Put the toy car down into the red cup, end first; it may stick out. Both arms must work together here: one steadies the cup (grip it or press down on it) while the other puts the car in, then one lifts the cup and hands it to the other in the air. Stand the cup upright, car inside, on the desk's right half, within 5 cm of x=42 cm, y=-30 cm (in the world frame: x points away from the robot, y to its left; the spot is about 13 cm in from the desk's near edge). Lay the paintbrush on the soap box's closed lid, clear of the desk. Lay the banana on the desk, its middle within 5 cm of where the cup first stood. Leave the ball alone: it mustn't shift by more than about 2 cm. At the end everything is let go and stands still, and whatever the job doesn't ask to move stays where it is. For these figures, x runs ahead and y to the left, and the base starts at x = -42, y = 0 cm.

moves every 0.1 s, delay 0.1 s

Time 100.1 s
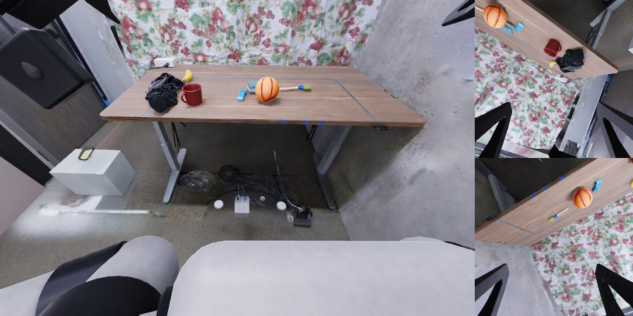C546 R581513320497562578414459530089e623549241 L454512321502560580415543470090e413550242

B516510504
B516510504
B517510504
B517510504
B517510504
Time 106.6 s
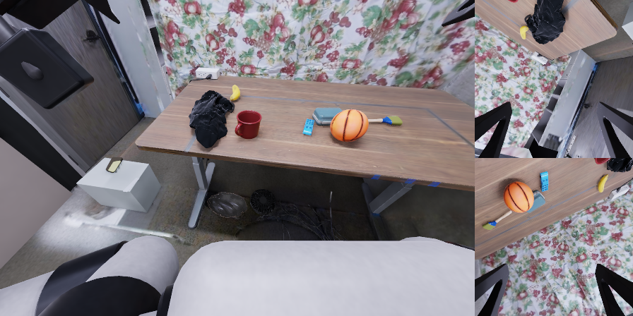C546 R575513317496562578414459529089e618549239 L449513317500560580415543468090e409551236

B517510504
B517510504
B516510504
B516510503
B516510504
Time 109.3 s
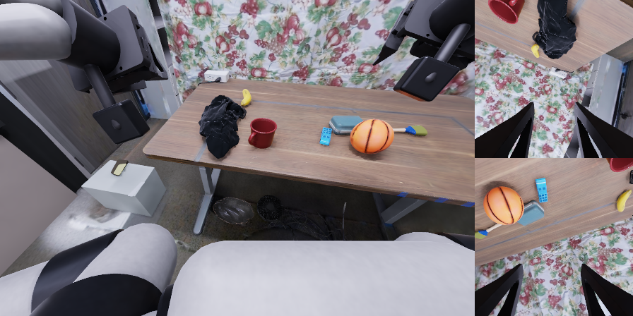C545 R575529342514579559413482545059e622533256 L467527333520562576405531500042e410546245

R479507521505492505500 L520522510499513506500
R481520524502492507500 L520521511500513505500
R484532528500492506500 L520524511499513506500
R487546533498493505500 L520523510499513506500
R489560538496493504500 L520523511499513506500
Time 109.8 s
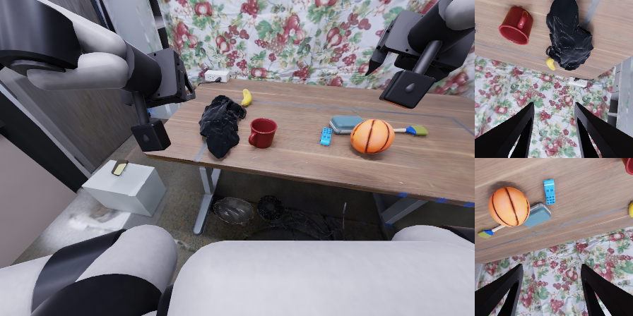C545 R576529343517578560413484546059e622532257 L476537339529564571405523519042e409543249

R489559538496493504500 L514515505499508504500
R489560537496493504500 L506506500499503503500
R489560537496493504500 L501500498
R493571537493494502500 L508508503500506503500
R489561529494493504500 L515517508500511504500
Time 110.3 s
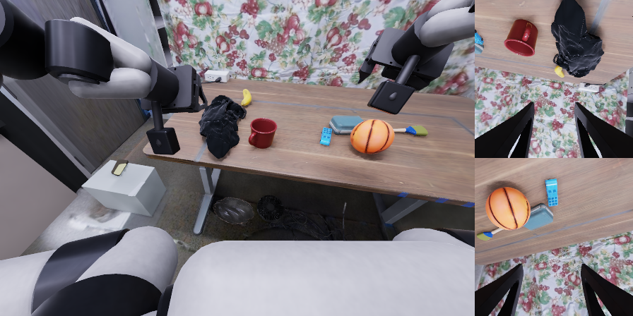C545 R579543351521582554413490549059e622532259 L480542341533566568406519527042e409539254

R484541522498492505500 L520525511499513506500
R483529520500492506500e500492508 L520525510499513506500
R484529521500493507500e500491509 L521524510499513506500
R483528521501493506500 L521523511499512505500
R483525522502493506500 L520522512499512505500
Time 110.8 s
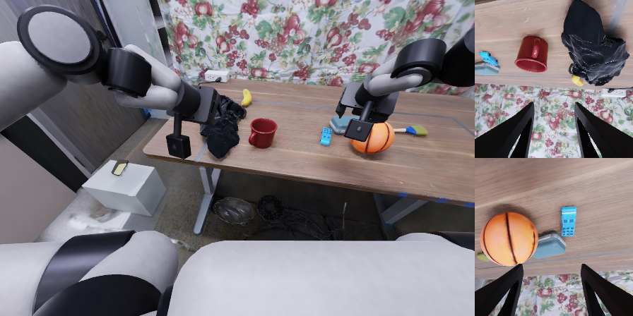C545 R583563358527586544413502549059e621532264 L489554347540570560412510547042e411532262

R484529521500493507500 L520523512499513506500
R486534520499494508500 L520523512499513506500
R484531521500494508500 L520523511499512505500
R483529521502494509500e496488514 L520524512499512505500
R483525520503494510500e496487512 L519524512499512505500
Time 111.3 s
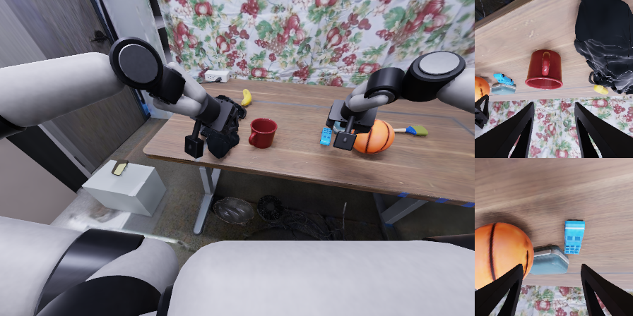C545 R586579363531588536414510549059e620530270 L499566353545574550423503564042e415525274

R483519520505494510500 L518521510499511505500
R480513519506493510500 L512513506499507503500e511482516
R480509514505493510500e497489506 L509510505499503501500e508483511
R480504510504494510500e499488503 L508505505
R476494511506493510500 L509503505502502501500
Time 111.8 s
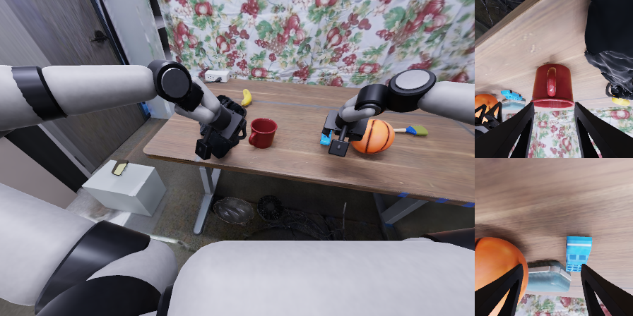C545 R589588366532589534414512550059e619527273 L505574357547576544430502571042e420520282

R474490512507493511500 L506505505
R476495510506493511500 L504505505
R476496509506493511500 L503506504500501501500e506489506
R480496507505495509500 L503506504e507488506
R485497506503496507500e499492501 L505502503
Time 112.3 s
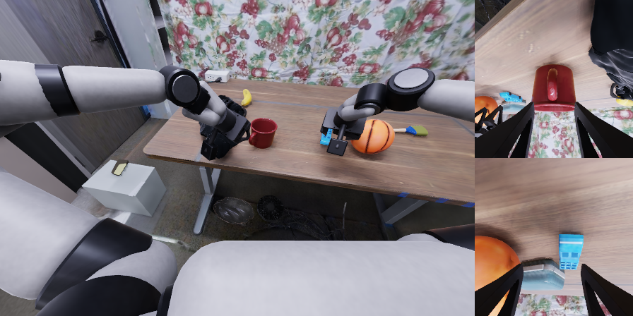C545 R585586368527588539412506547059e618526274 L506579359546577544430501572042e422519285

R490498504502497505500e499491501 L506499502
R494498503502498503500 L503499501
R495499501 L501498501
R498500501 L501497502
L501497502
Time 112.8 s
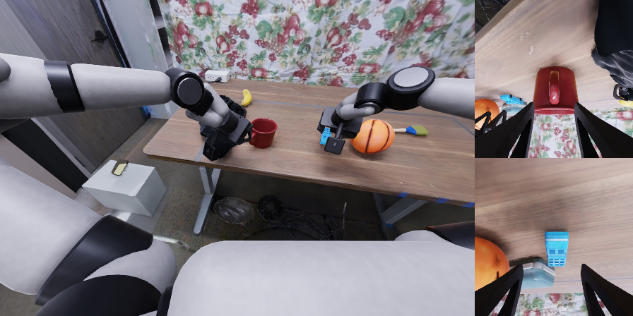C545 R582585369522588542411501545059e618524274 L508579359547577544431500573042e424517286

L501497501
L500497501
L500497501
L500498500
hold
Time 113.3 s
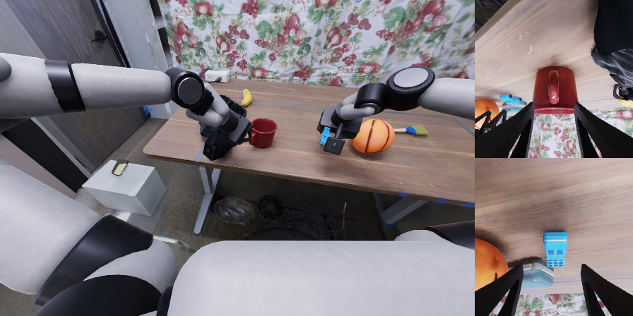C545 R582585369521588542411500545059e618524274 L508579360546577544431500572042e425517287

hold
R501503504 L505502503500499500500
R501508509500499500500 L509505506500497500500
R503514513499498500500 L514510510500496500500
R505519514 L515516511499495501500
R505520510 L513518510499497501500e518490517
R504519507 L510517509e517489514
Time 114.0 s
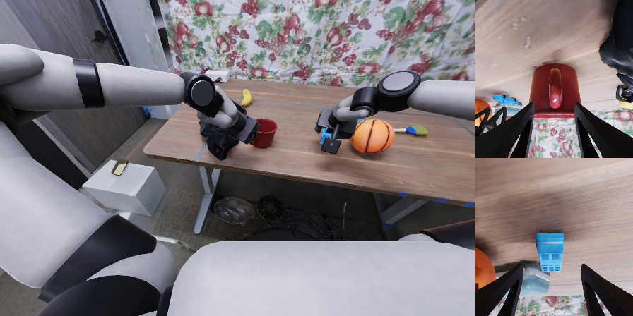C545 R583591374520588542410500543059e616523278 L514583365545576547428500569042e429516292

R505517507e494494510 L507516508
R505516508e492492511 L510511508
R502509505500499499460 L505508505500500500460
R500499505501499500460 L502506499499500500460
R500497502501500500460 L500502499499500500473
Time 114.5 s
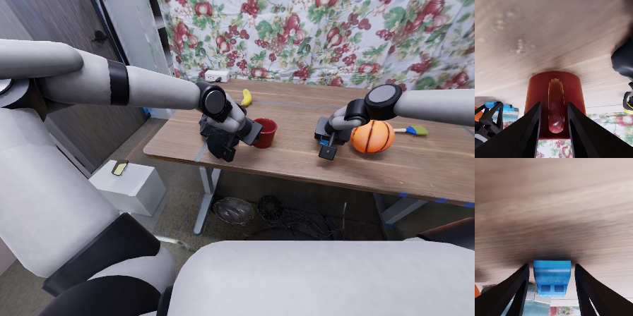C545 R584598376520589541409500542032e613522282 L517588368544576547428499569009e434514296

R501497502500500500470 L500501499499500500492
R501498501500500500470 L500502498499500500492
R500498501500500500470 L499501499500499500492
R500494500
R500489500 Le503492501
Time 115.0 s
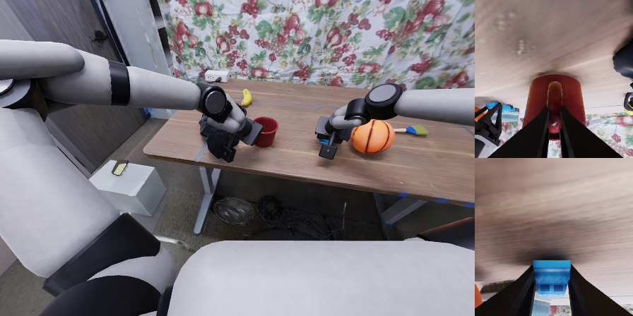C545 R585598377520589541409500543031e613521282 L517588368544577547428500569009e435514297

R500477501 Le504491501
R501471501 L499501498
R502473501
R505478500500502497490
R506483498499502497490
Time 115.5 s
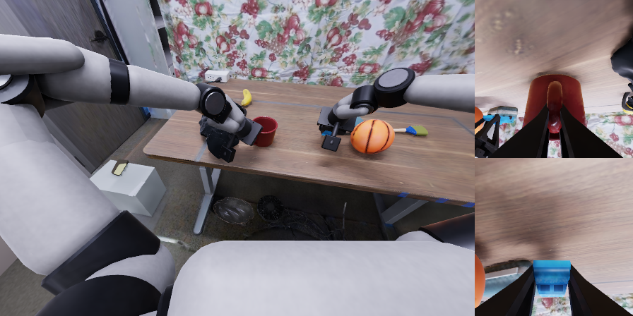C545 R583588378518589543409498541031e614519281 L516588368544576548427500568009e435513297

R505484498
R504486499
R505488499
R506489499
R505489499 Le503494501
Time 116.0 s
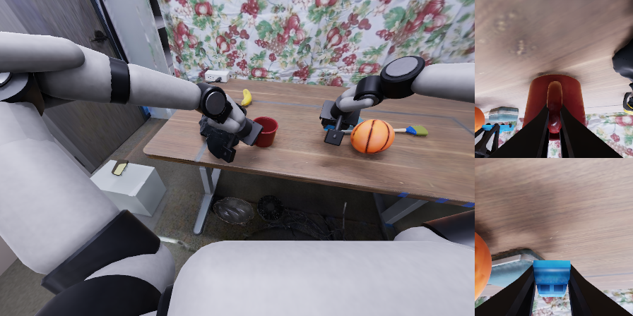C545 R583583377518589543409498541031e613517280 L517588368544576547427499569009e435512297

R505489499 Le503494501
R505490499
R505493499
R505496499
R505497498
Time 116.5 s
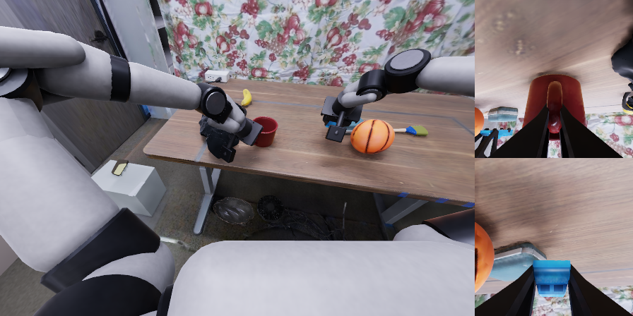C545 R583581378518589543409498541031e613516280 L517588368544576548427499568009e436511297

R505497498
R505497498
R503498499
R502498500
R501499500
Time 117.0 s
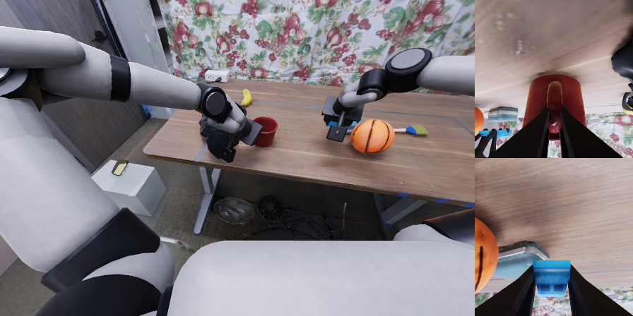C545 R584581377520589542409500542031e613516279 L517588368544576548427499568009e436511297

hold
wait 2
R498496500499501502490
R496493500498503504490
R491485501497507506490
R486479501495510509490
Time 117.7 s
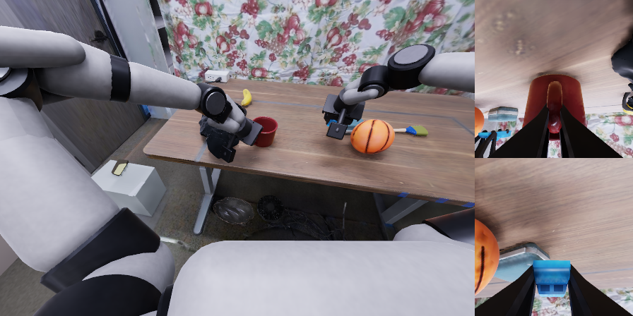C545 R583579376517591537412497547031e612514280 L517588368544576548427499568009e436511297

R483474502495511511490
R483472502495512511490
R482474501494513511490
R482475501494513511490
R481476502494512512490
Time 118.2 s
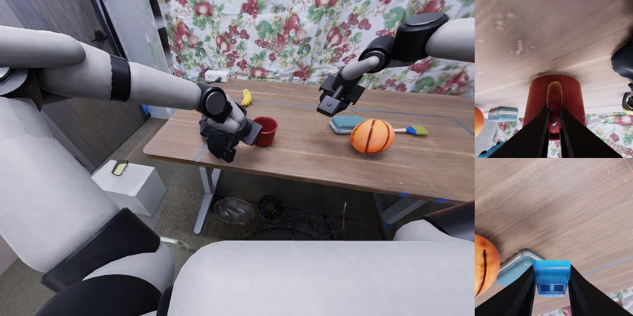C545 R574566377504597525426486566031e608508283 L517588368544576548427499568009e436511297

R480478501494512512490
R478481501494513511490
R476483501493513511490
R474485501493512512490
R474487502494512512490
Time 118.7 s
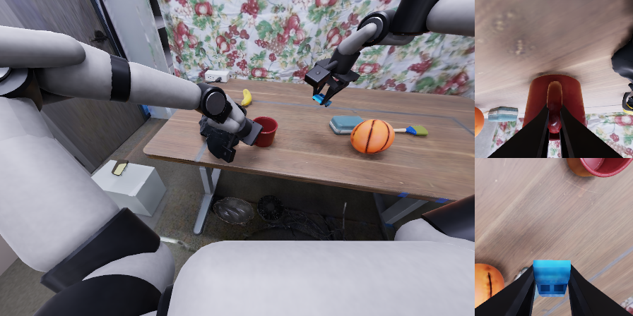C545 R562557377486598515447480582031e603504286 L517588368544576548427499568009e436511297

R473490501493512511490
R472490501493513511490
R472490501493513511490
R472491501493513512490e493502507
R473493502494513512490e494504508
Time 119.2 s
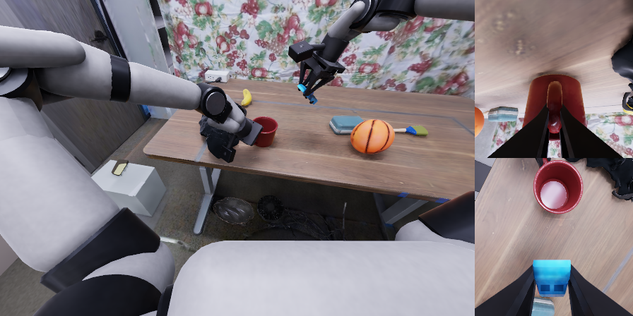C545 R547550377468594509471482594031e599502289 L517588368544576548427499568009e436511297

R473496502494513512490
R474501504494513512490
R472502507496514513490
R473508507496514513490
R475513507496515512490
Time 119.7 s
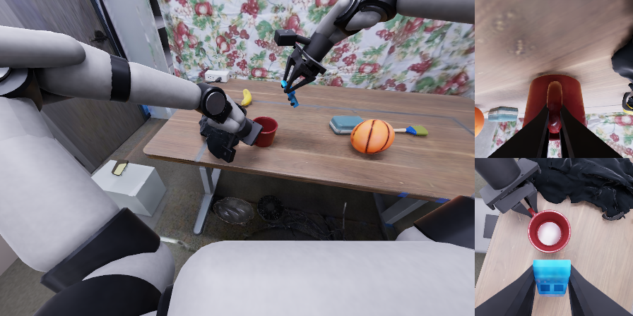C545 R533550376449586505495491599031e596504292 L517588368544576548427499568009e436511297

R477517508496514511490
R478518507496513510490
R484523506497511508490
R490526506498509505490
R496530506500506502490
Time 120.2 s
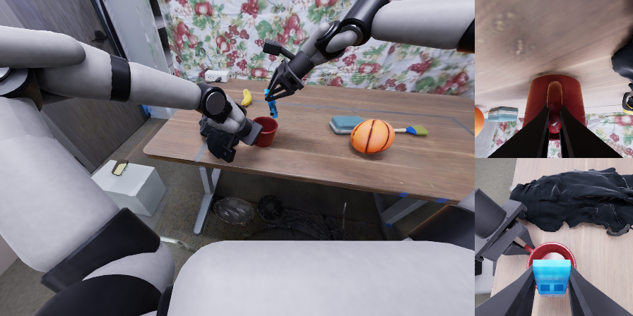C545 R523558378436577508513501599031e596510296 L517588368544576548427499568009e436511297

R499533504501503500490
R500534504
R502534505
R503534505502502499490
R503534504502502499490e498503505
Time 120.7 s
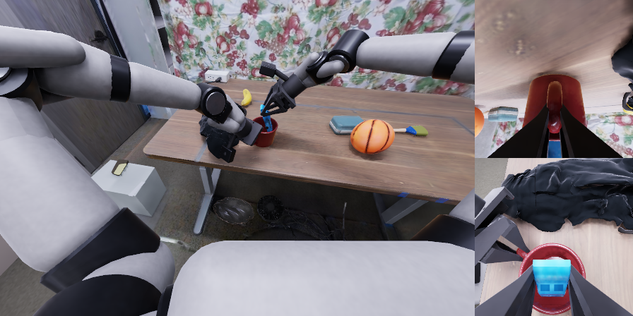C545 R522572377435575508514502599032e596516298 L517588368544576548427499568009e436511297

R504528504501503498490e496498504
R503519504501503498490
R500505505503502499516
R502504505503502499516
R502503505502502499515
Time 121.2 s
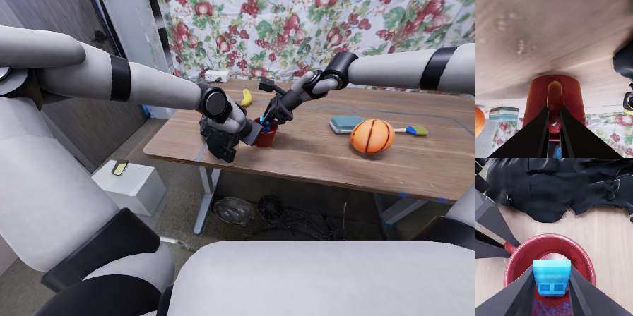C545 R523580377436576508514502599043e596517299 L517588368544576547427499569009e436511297

R502502505502502499500
R502503505502502499500
R502503504502502499500
R502501504
R502497502
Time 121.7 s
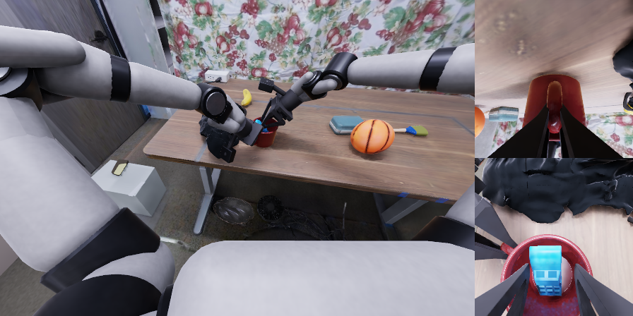C545 R523580378436576510516501599046e596516299 L517588368544576547427499569009e436511297

R502492501
R504483500
R505477500e500482494
R505478499e500483495
R504482498
